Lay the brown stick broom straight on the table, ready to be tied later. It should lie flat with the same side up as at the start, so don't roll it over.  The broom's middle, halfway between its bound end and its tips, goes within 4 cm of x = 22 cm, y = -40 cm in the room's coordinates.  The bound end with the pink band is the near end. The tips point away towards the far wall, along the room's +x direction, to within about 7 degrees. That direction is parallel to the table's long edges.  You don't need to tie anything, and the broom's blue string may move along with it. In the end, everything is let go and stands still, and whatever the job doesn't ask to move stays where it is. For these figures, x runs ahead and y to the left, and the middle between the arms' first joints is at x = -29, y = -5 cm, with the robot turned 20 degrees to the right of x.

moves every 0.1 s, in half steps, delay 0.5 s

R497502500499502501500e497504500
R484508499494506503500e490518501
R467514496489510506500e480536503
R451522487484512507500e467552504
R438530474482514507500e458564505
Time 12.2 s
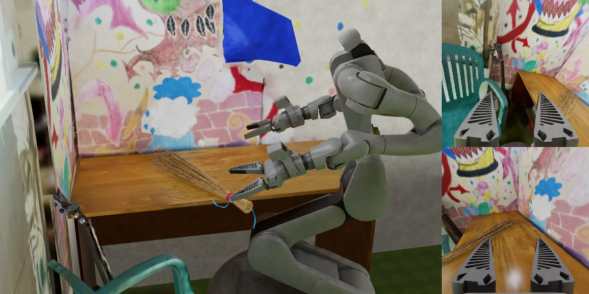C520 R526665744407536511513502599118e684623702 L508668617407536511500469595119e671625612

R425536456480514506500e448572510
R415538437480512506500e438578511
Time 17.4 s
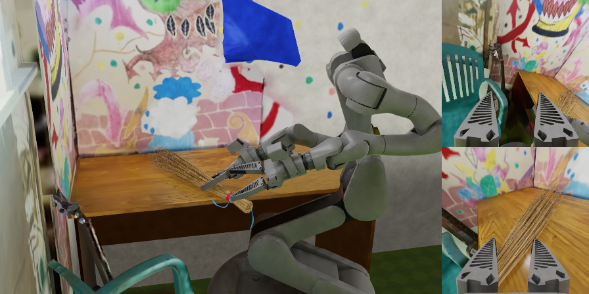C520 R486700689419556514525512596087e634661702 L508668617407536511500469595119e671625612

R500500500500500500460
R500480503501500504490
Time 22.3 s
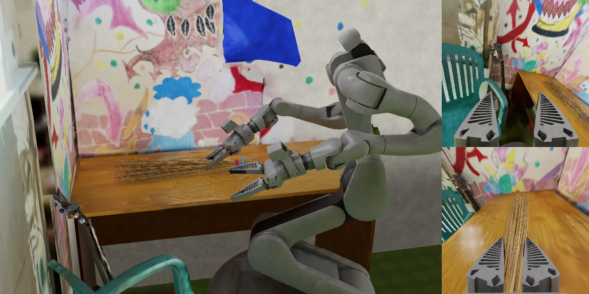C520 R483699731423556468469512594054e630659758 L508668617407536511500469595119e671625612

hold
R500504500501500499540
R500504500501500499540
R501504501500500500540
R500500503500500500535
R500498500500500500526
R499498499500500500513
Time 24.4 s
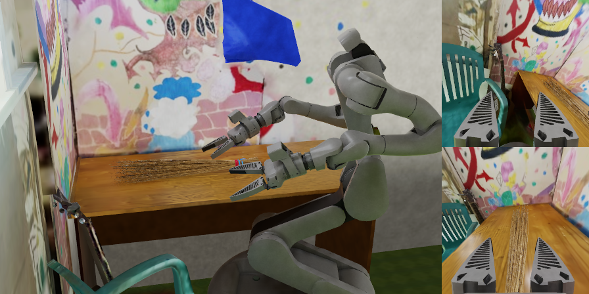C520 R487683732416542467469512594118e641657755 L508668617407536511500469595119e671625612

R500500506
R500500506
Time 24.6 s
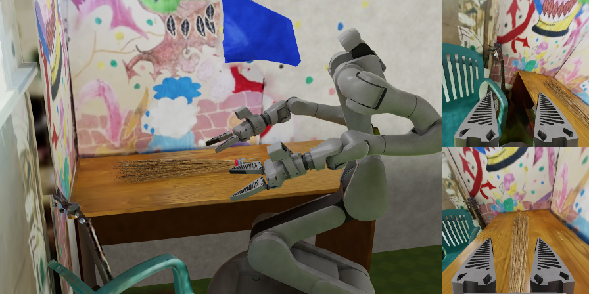C520 R491678733413536466468512594118e648655753 L508668617407536511500469595119e671625612

R500500506
hold
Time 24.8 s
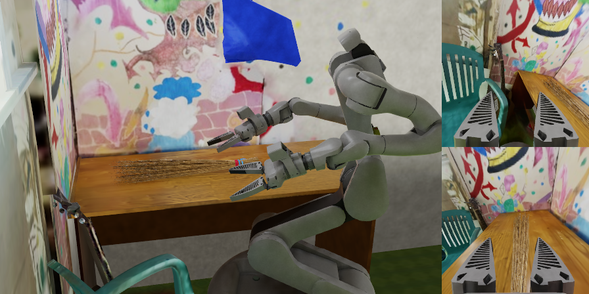C520 R492677732413535466468512594118e649655752 L508668617407536511500469595119e671625612

hold
hold
hold
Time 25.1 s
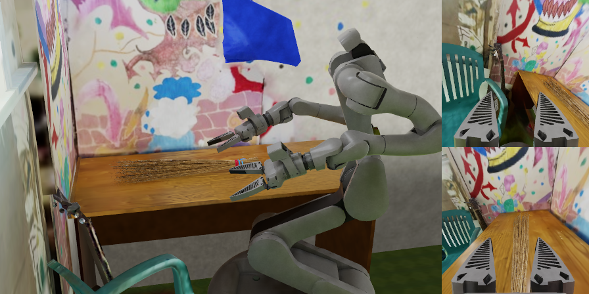C520 R492677733413535466468512594118e649655752 L508668617407536511500469595119e671625612

R493518501513504496470
R487540501527510490470
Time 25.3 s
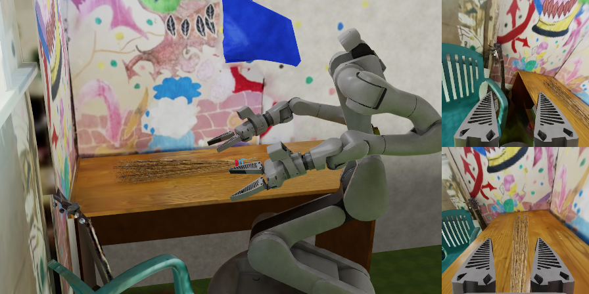C520 R492678733413535467469512594118e650655752 L508668617407536511500469595119e671625612

R486546494530508487487
R486542497530508487500
R487540499528508489500
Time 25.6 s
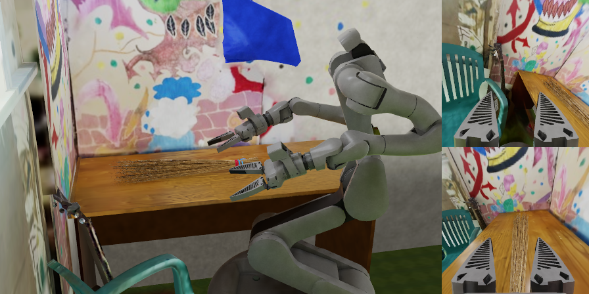C520 R492678733413536467469511594118e649655752 L508668617407536511500469595119e671625612

R489534500526506489500
R493518501516502493500
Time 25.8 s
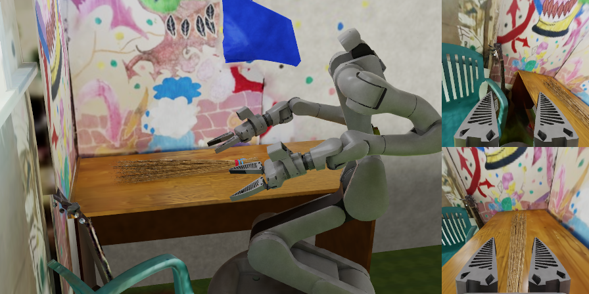C520 R491680734412539472472506596094e649655753 L508668617407536511500469595119e671625612

R493514501514502494500
R497522500516502493500
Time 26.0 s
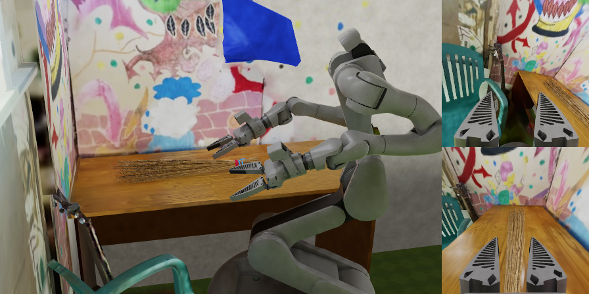C520 R489685734414546479475497597087e646656753 L508668617407536511500469595119e671625612

R497518500513502493500
R497514500511502494500
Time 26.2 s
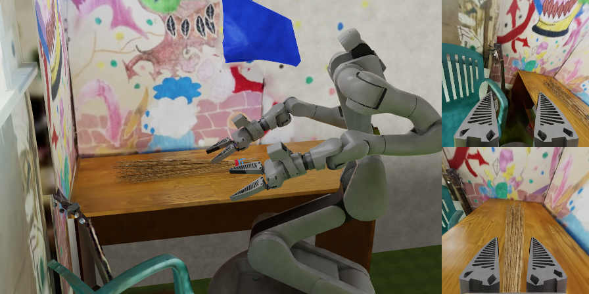C520 R489689734415550485477491597087e643657753 L508668617407536511500469595119e671625612

R499514499510500496500
R499512499508500497500
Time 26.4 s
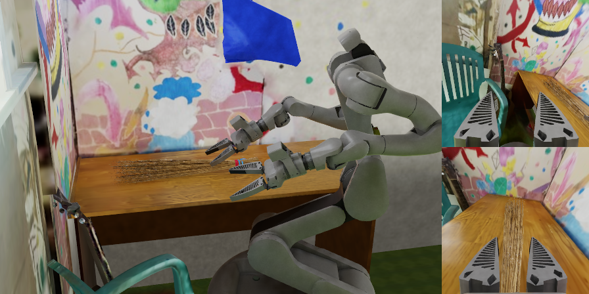C520 R488692734416554490478484596087e639658754 L508668617407536511500469595119e671625612

R501514501510500496500
R501514501509500494500
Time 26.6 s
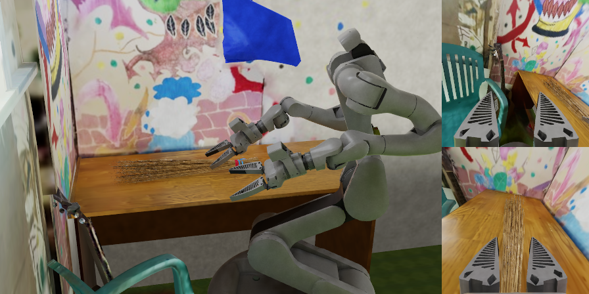C520 R488694734417556493479480596087e637659754 L508668617407536511500469595119e671625612

R500514503509500494500
R500512503507500496500e484498513
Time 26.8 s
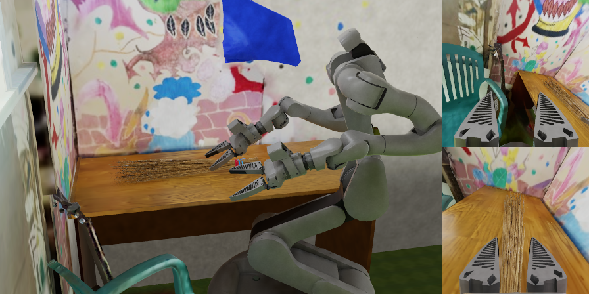C520 R487695734418558496479477595087e635660754 L508668617407536511500469595119e671625612

R500508503e493496513
R501506499
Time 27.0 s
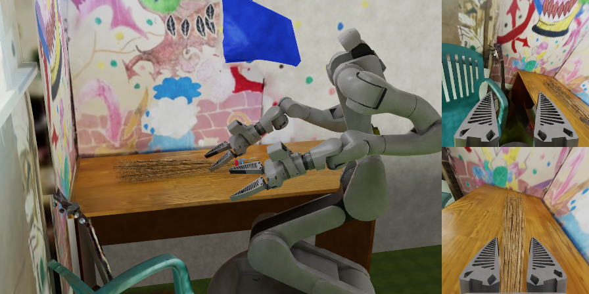C520 R487696734419558497479475594087e633660754 L508668617407536511500469595119e671625612

R504506496
R504506496
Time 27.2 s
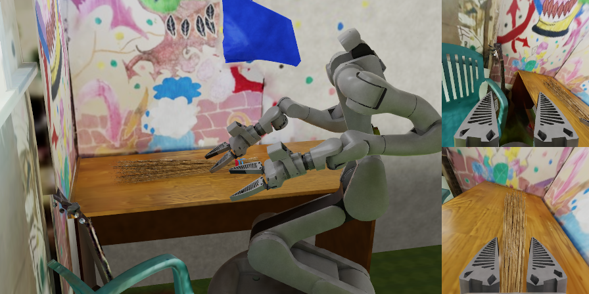C520 R487697734420560499478473594087e632660754 L508668617407536511500469595119e671625612

R504508496
R504504496
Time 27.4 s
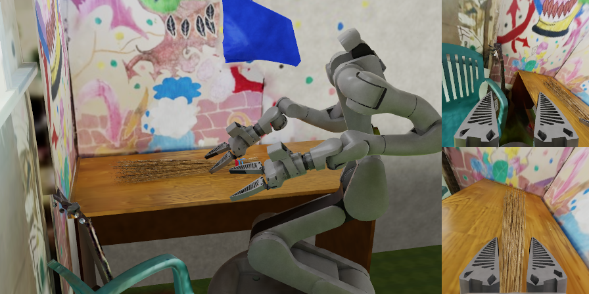C520 R487698734420560501479471593087e631660754 L508668617407536511500469595119e671625612

hold
hold
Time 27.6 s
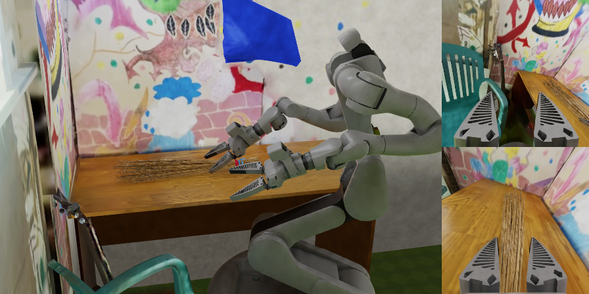C520 R487698735420560501479470593087e630660755 L508668617407536511500469595119e671625612

hold
hold
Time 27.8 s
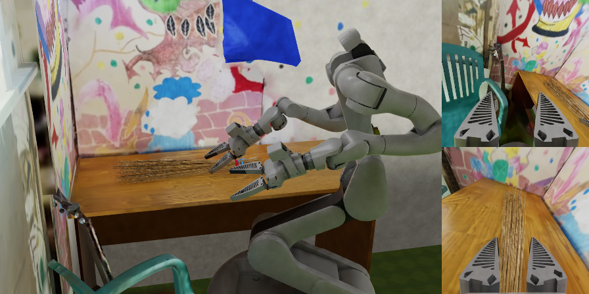C520 R487698734420560501478470593087e630660755 L508668617407536511500469595119e671625612

R500504500500500500460
R500508500500500500460
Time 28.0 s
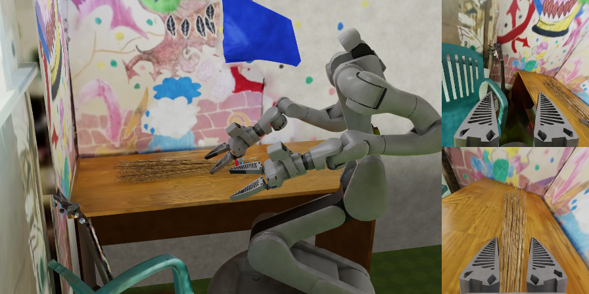C520 R487698734421561501478470593087e630660755 L508668617407536511500469595119e671625612

R500506500500500500460
R499504501499500501460
R500498500490500499460
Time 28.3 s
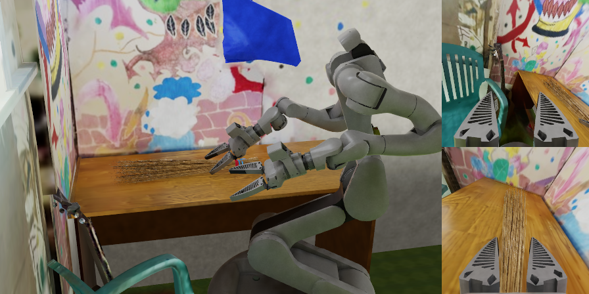C520 R487699734421561501478470593087e630660755 L508668617407536511500469595119e671625612

R501494501483500497460
R501492501475502494490
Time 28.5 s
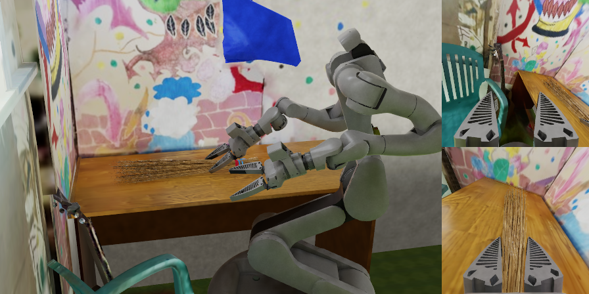C520 R487699734421561500478470593060e630660755 L508668617407536511500469595119e671625612

R501492499470502493490
R500496500468500493490e493496510
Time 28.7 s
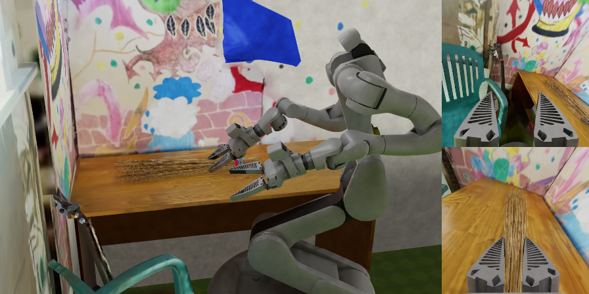C520 R487699734421561500478471593052e630660755 L508668617407536511500469595119e671625612

R499500501468500493490e494494517
R496500507470502496490
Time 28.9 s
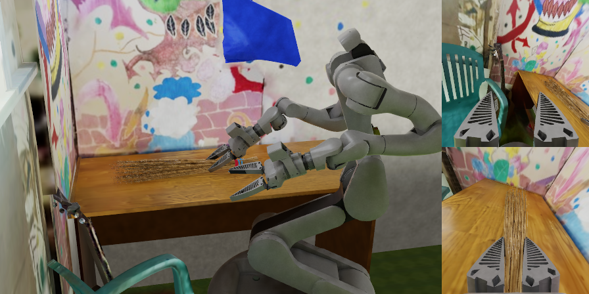C520 R487699734421561498477475594052e631660755 L508668617407536511500469595119e671625612

R497502503472502497490
R496506501479502498490
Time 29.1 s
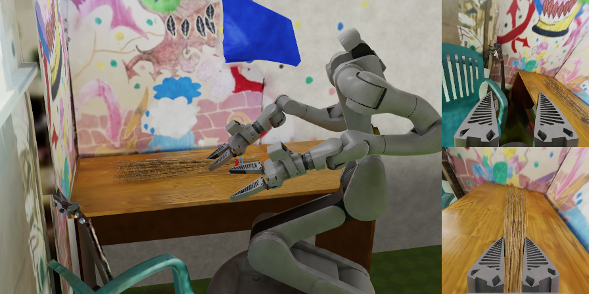C520 R488698734423563492477484596052e630660755 L508668617407536511500469595119e671625612

R497508503487500499490
R497506503493500499490e503492514
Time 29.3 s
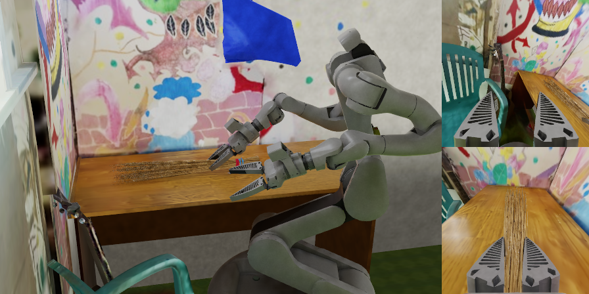C520 R488698733425564484477497597052e629660755 L508668617407536511500469595119e671625612

R500506503e501494513
R500506506
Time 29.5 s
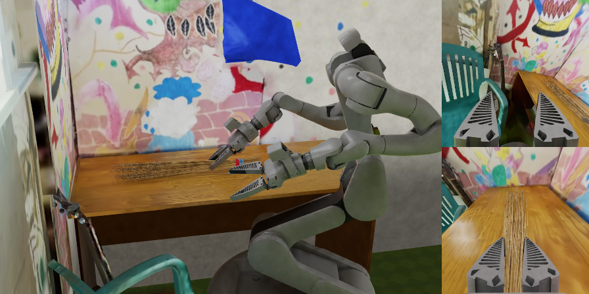C520 R488699733426564478477507597052e629660756 L508668617407536511500469595119e671625612

R501506504
R501506504
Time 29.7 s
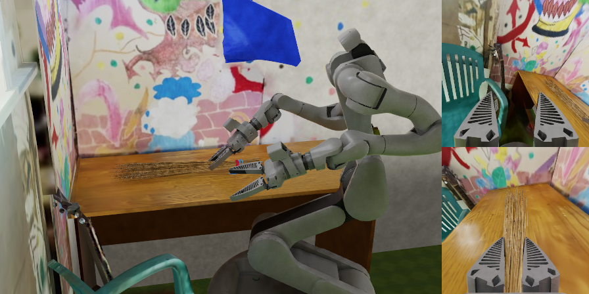C520 R488699733426562474477513596052e629660756 L508668617407536511500469595119e671625612

R501506504
R501506504
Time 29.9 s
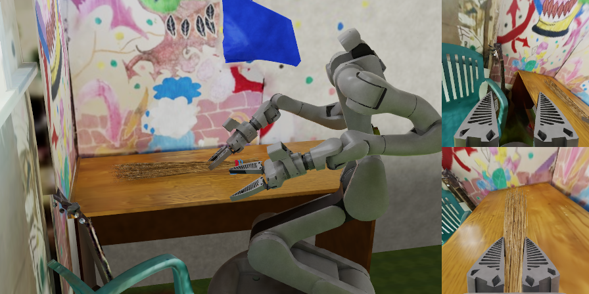C520 R488699733427562472477516596052e629659757 L508668617407536511500469595119e671625612

R501506504
R501506504
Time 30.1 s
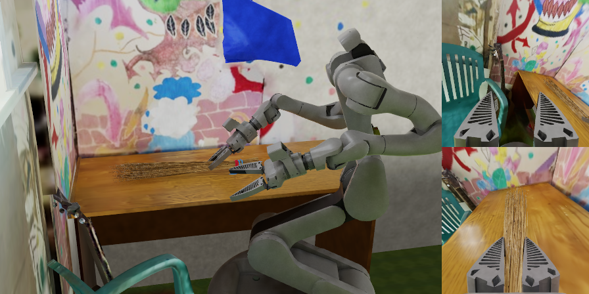C520 R488699733427562472477516596052e629659758 L508668617407536511500469595119e671625612

R501506504500502500540
R501506504500502500540
R501504504500500500540
R499500504500500500537
R497498503500500500528
R497498503500500500514
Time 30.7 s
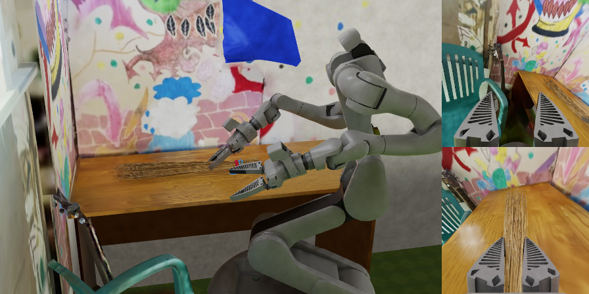C520 R488699733427562472477516596054e629659758 L508668617407536511500469595119e671625612

hold
hold
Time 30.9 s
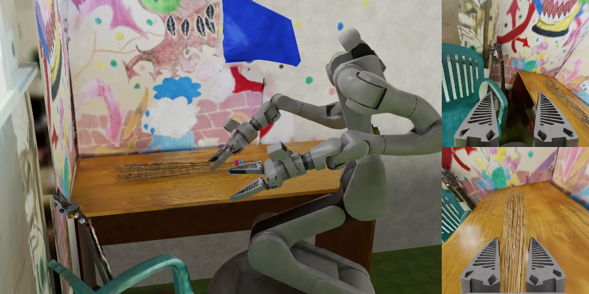C520 R488700733427562472477516596087e629659758 L508668617407536511500469595119e671625612

hold
hold
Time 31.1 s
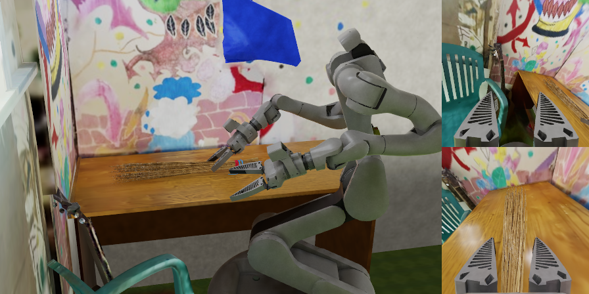C520 R488700733427562472477516596111e629659758 L508668617407536511500469595119e671625612

R504468501497502508500
R508434503496504518500
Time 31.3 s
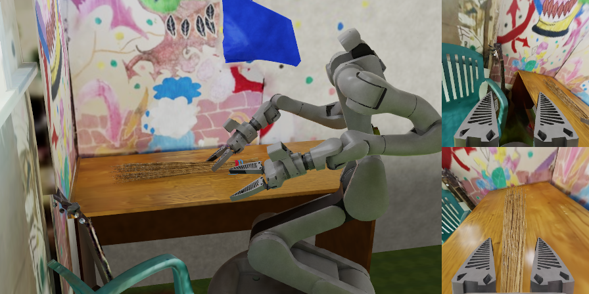C520 R488700733427562472477516596118e629659758 L508668617407536511500469595119e671625612

R518424499494504523500
R527428499493502521500
R538438502494502520500
R547444504496504521500
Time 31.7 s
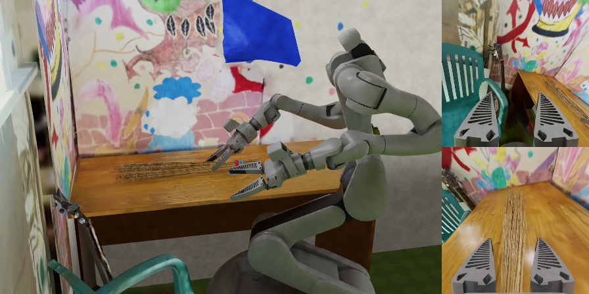C520 R488699734426562472477516596118e630659758 L508668617407536511500469595119e671625612

R534472500496502513500
R516496499
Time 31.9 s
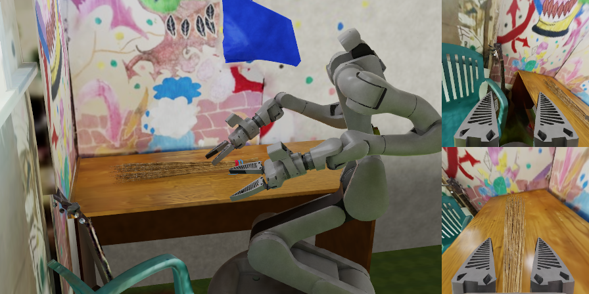C520 R488693734423557473478516596118e633658757 L508668617407536511500469595119e671625612

hold
R500496503
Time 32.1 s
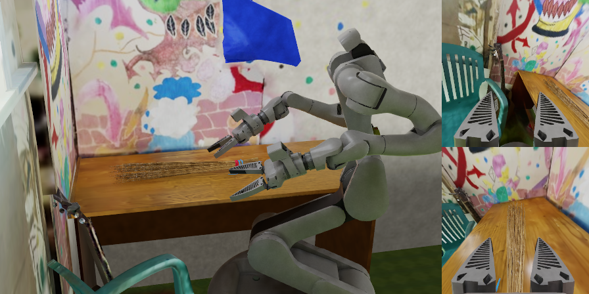C520 R491684735417549472477516596118e642656756 L508668617407536511500469595119e671625612

R500496503
R499496501
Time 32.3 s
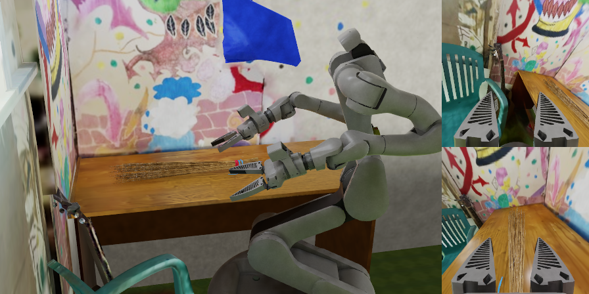C520 R495679735414543472477516596118e649654753 L508668617407536511500469595119e671625612

R499496501
hold
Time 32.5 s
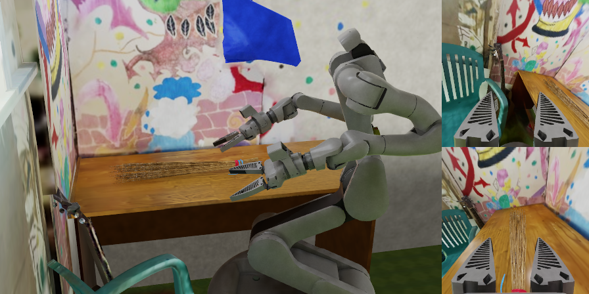C520 R496679735414542472477516596118e652653753 L508668617407536511500469595119e671625612

hold
hold
hold
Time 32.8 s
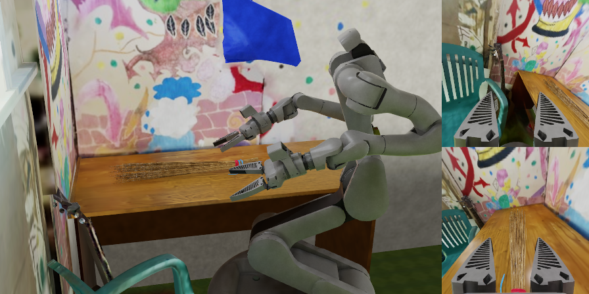C520 R496679735414542472477516596118e652653753 L508668617407536511500469595119e671625612

hold
hold
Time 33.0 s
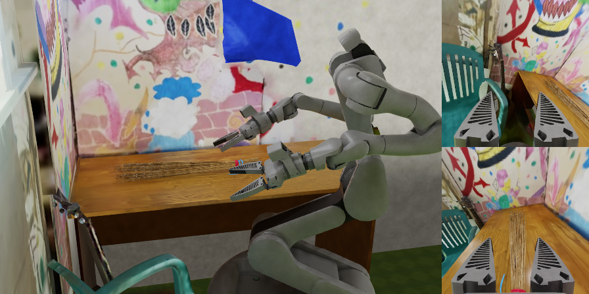C520 R496679735414542472477516596118e652653753 L508668617407536511500469595119e671625612

hold
hold
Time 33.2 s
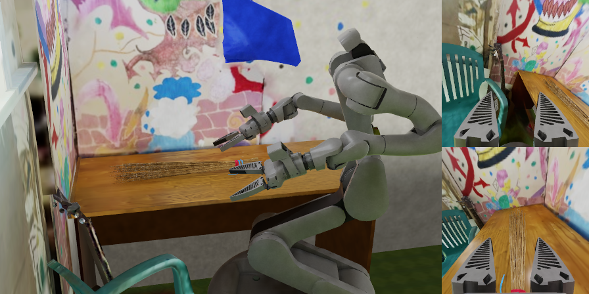C520 R496678735414542472477516596118e652653753 L508668617407536511500469595119e671625612

hold
hold
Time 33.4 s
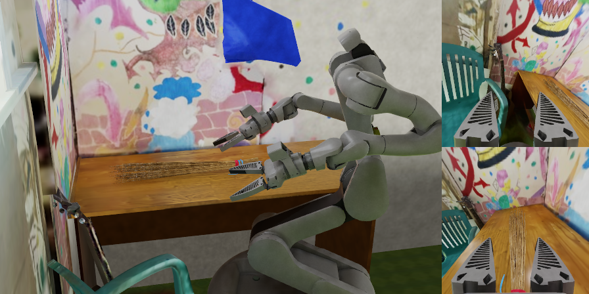C520 R496678735414542472477516596118e652653753 L508668617407536511500469595119e671625612

hold
hold
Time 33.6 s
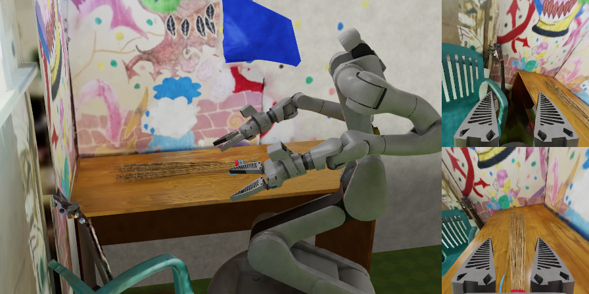C520 R496678735414542472477516596118e652653753 L508668617407536511500469595119e671625612

hold
hold
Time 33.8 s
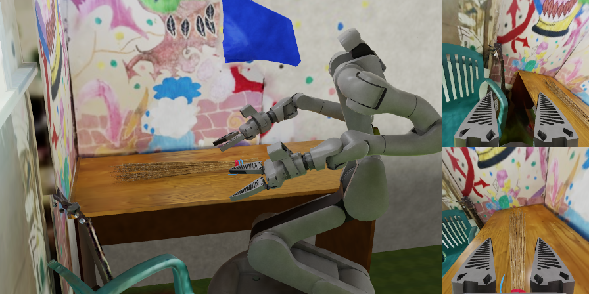C520 R496678735414542472477516596118e652653753 L508668617407536511500469595119e671625612

done
